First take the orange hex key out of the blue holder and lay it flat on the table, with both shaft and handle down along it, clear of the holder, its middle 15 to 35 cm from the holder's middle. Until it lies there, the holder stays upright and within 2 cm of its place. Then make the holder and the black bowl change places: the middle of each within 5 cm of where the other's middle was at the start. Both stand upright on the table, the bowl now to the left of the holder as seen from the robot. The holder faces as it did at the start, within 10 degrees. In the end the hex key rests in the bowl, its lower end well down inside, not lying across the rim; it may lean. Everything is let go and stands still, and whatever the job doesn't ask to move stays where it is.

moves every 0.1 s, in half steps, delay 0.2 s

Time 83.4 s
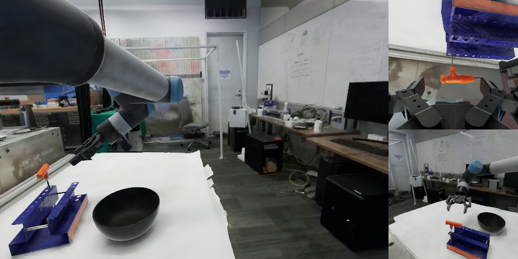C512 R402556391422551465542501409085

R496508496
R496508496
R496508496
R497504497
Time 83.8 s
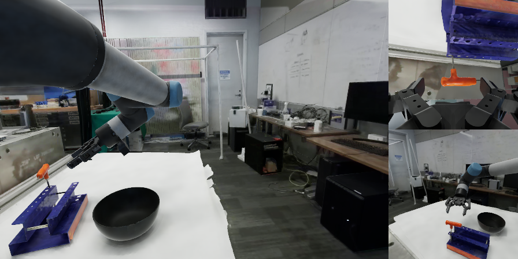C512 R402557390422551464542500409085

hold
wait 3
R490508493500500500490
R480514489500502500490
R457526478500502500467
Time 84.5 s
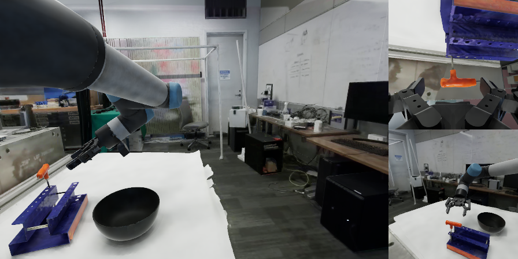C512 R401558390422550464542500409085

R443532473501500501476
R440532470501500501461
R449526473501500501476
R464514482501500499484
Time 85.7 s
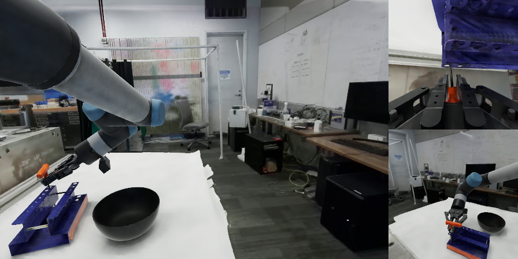C512 R387568383421549463542499409012

R500496500500502500488
hold
hold
hold
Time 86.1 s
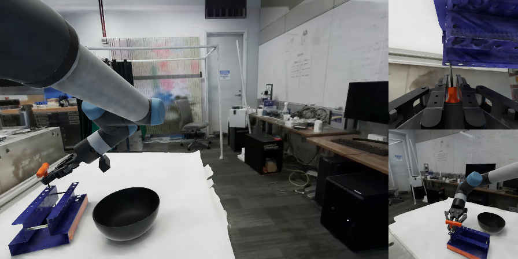C512 R387567383421550464541500409012

hold
R503486500
R501474499
R501448499
R500430500
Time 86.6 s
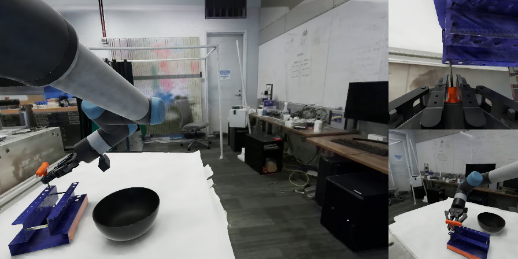C512 R387565383421550464541500409012

R500404503
R499392501
R500404500503498500490
R500426500504498499490
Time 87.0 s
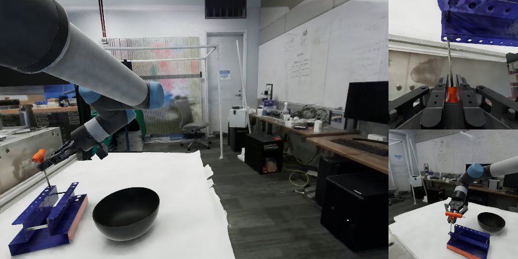C512 R387550382421550464541499409012

R503446503517488491490
R507450504529480487490
R524470510545466480490
R540488514553458477490
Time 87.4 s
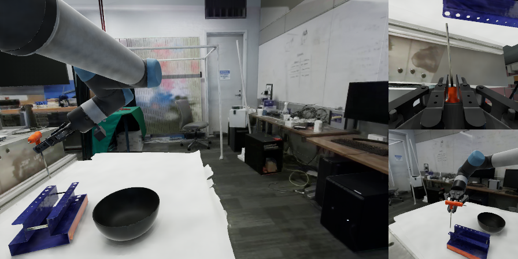C512 R388539382425556464547505412012

R558522523560454472490
R570544526562454474490
R577562530562454474490
R577566530559454474490
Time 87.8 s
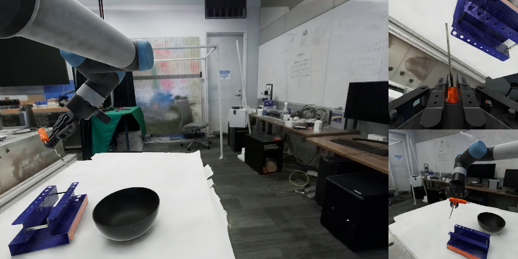C512 R397542385445578470570523432012

R573570529559454474490
R571572527559456474490
R567576523559456474490
R564578523559456474490
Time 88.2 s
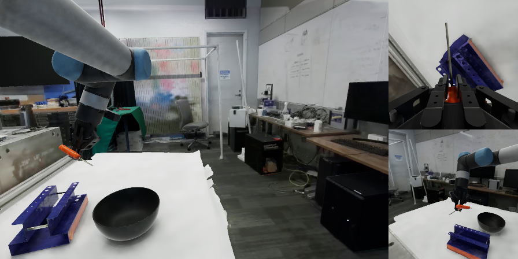C512 R411554391465593489589529466012

R558584520559454474490
R555586520559454474490
R547588518558456475490
R543588516556458474490
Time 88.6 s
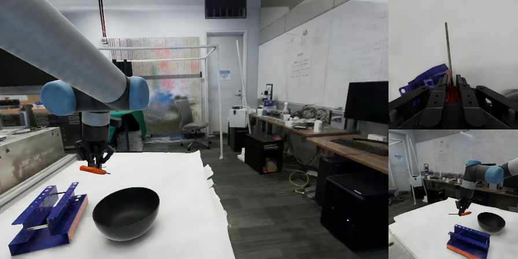C512 R421569395480596518598520503013

R528574511544468481490
R521564507532476484490
R511556503514488494490
R507562498506494497490
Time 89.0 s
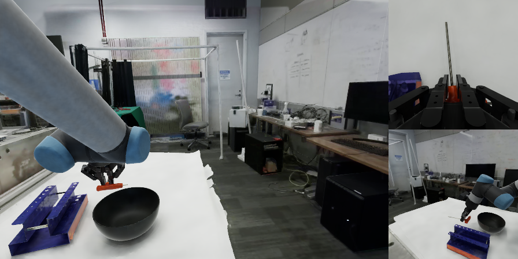C512 R427581398486589543596502527013

R501552499
R500542497
R500524497
R500516497
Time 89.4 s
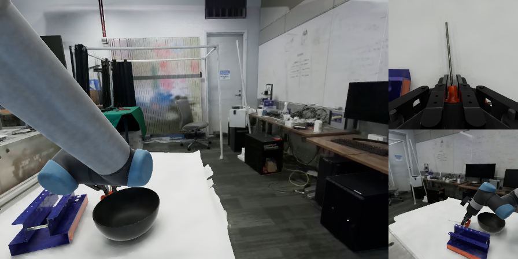C512 R428589398486588545595500530013

R500510497
R500510497
R500510497
R500510497
R500508500
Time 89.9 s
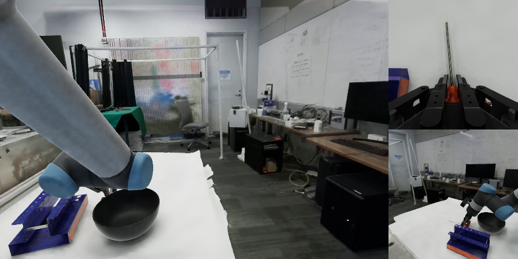C512 R428590398486588545595500530013

R500504500
hold
hold
hold
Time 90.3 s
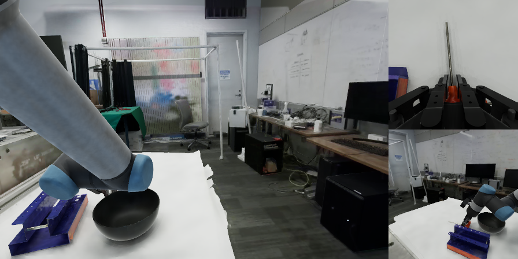C512 R428591397486589544595500530013

R500500500500500500523
R500500500500500500523
R500498500500500500523
R500498500500500500515
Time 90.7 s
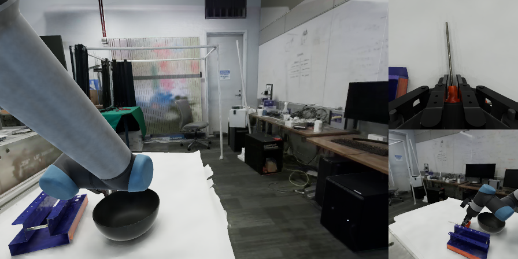C512 R428591397486589544595500530021

R500486500
R501474501
R503444489496500496500
R505422477489502492500
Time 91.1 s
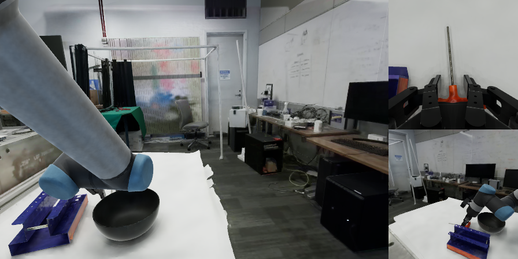C512 R428590397486589544595500530036

R508394455480502486500
R509386445476504482500
R509392428474502481500
R510406421474504481500
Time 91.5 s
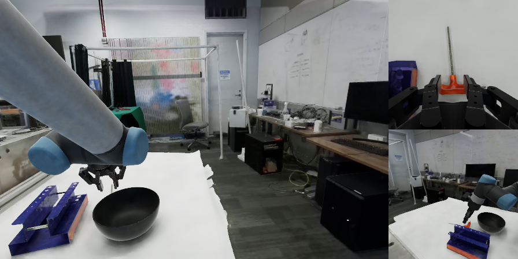C512 R430575390493594533596497529036

R513446401473502482500
R515474387474504481500
R515506387476502482500
R513518395477502483500
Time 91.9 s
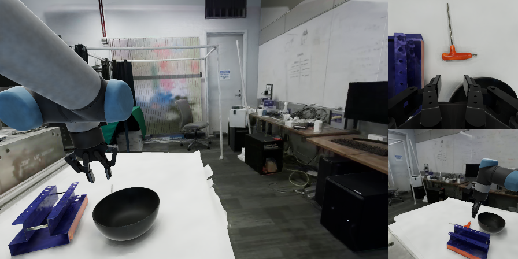C512 R432565373505599516596491528036

R507520426483502489500
R503514448489502492500
R500504477
R498500487
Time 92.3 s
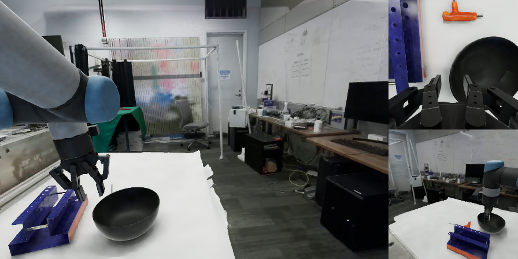C512 R435568358513599504595487527036

R497498497
R497498497
R497498497
R497498497
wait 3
R500516500
R503530500
R506554500
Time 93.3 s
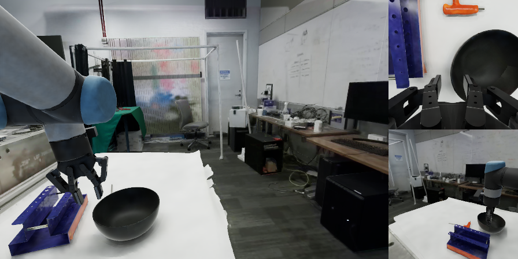C512 R435568356514599504595486527036

R508564500
R509560503
R509544503
R504522501500500500482
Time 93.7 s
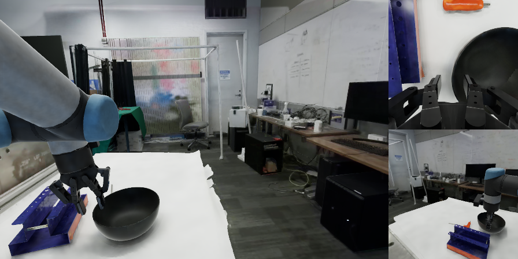C512 R435578356514599504595486528036

R504512499500500500482
R503504500499500501483
R503504500
hold
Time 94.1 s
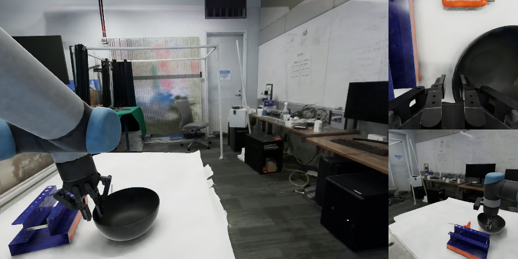C512 R436580356514599504595486528018

R503502503
hold
hold
hold
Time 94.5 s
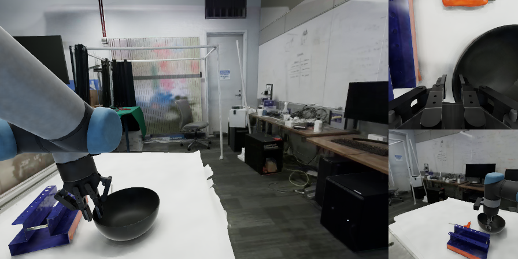C512 R436581356513599504595486528018

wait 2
R501498501500500500482
R501496501500500500482
R501496501501500499482
R499498501501500499495
R499498501500500500494
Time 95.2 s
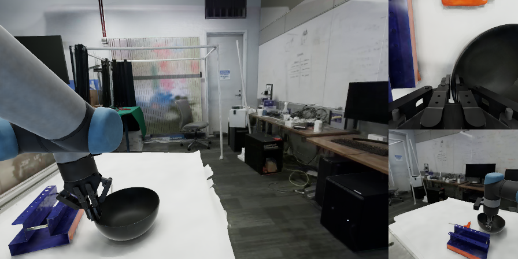C512 R436581357513599503595486528006

R499500499500500500494
hold
hold
hold
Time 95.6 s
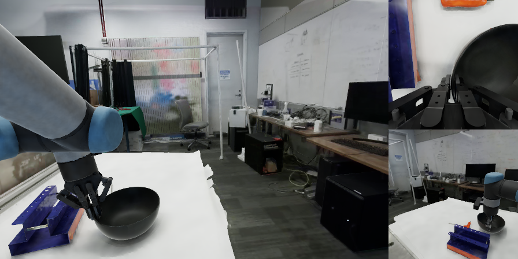C512 R436581357514599504595486528006

hold
R499488499
R499478499
R497462517
R495452534
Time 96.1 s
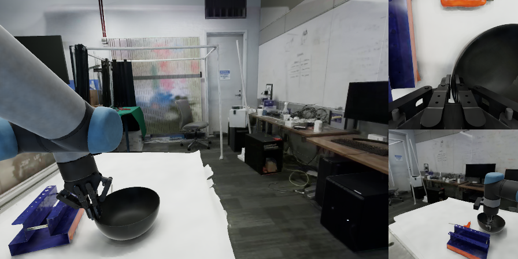C512 R436579356514599504595486528006

R490450574
R489456598
R485474625
R486488629
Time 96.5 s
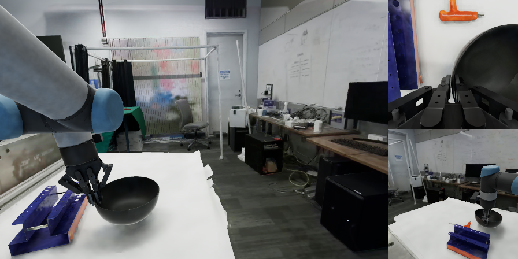C512 R435571367514599504595486528006

R484500635
R487500635
R485502636
R485504633
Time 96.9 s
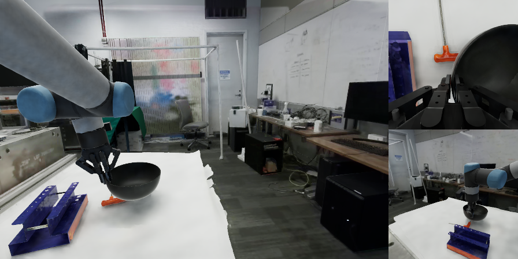C512 R432570390514599504595486528006

R486522618
R489538601
R494550564
R496548541
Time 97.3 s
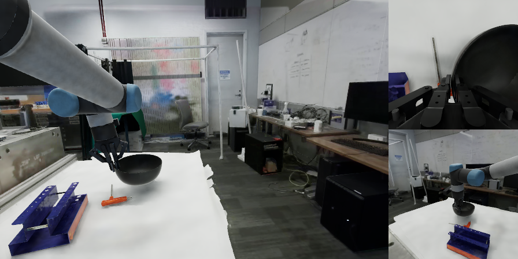C512 R430573411514599504595486528006

R497536514
R499526510
R499514504
R500510503
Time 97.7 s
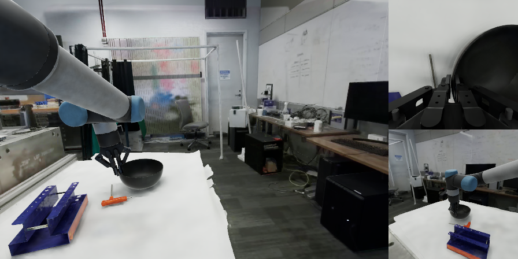C512 R429579416514599504595486528006

R500506500
R500506500
R500506500
R500506500
R500504500
hold
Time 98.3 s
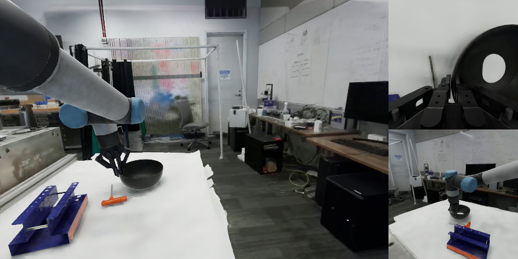C512 R429580416514599504595486528006

hold
R500502500500500500532
R500502500500500500532
R500502500500500500532
R499500499499500501522
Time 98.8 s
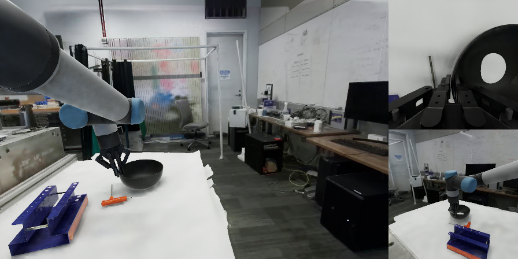C512 R429580416514599504595486528017

R499486499500500500509
R496472499
R491450492
R487432485500500503500
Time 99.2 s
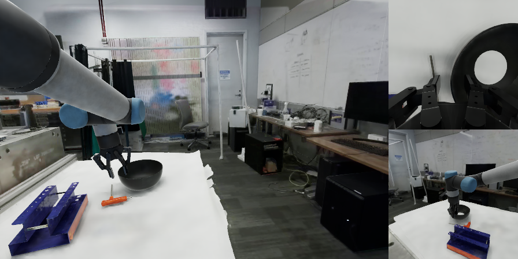C512 R429579416514599503595486528038

R477424452500500506500
R468426424500500508500
R457438395500500508505
R453446385500500508505
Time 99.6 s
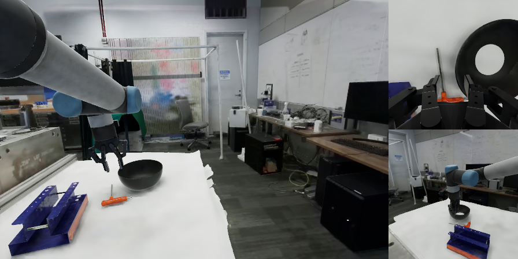C512 R425570408511599502595489528038

R449468375499500510507
R449480372500500511500
R450494379500500511500
R453496388500500508500
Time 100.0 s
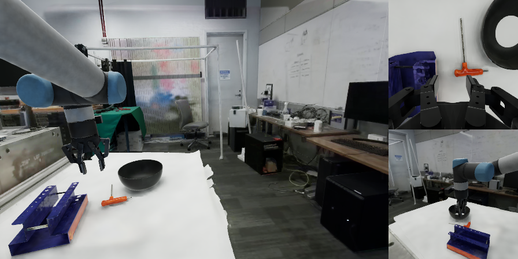C512 R417565386505600500596495528045

R466498420
R478496445500500503500
R491494478
R496492490
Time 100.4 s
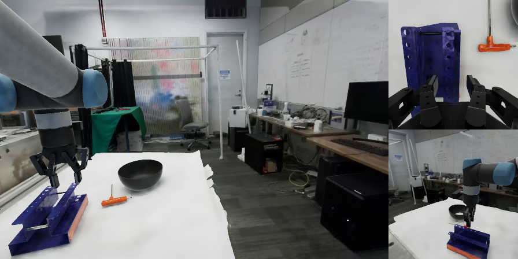C512 R410566370501600499596499528045

R499492499
R499492499
R499494499
R500496500
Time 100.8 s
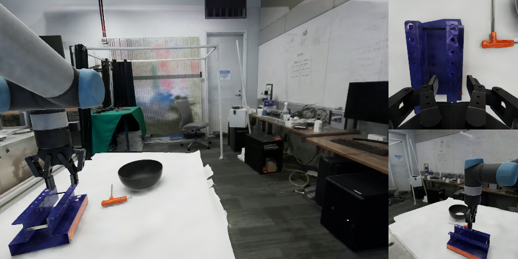C512 R410565369501600500596499528045

hold
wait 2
R500514500
R500530500
R500554500
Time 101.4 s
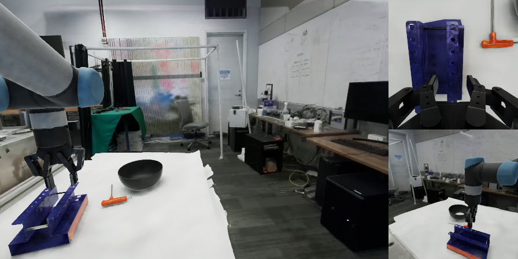C512 R409565369501600500596499528045

R501568501
R500562500
R500546500
R501524499499502501489
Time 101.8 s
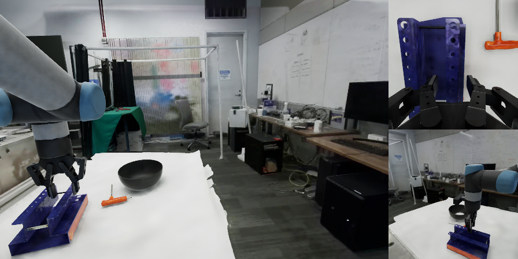C512 R409574369501600500596499528045

R501516499499502501489
R501508499499502501489
R501508499
R503506500
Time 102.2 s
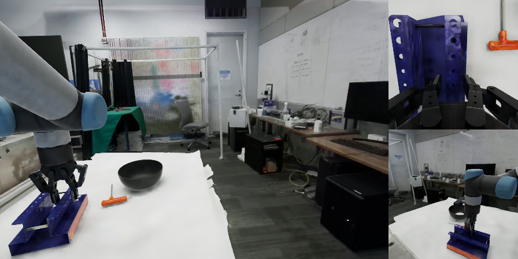C512 R409576369500600500596500527034

R503506500
R501504501
hold
hold
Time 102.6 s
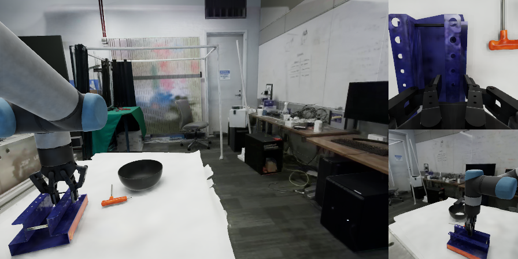C512 R409577369500600500596500527034

hold
R501498501500500500466
R501498501500500500466
R501498501500500500466
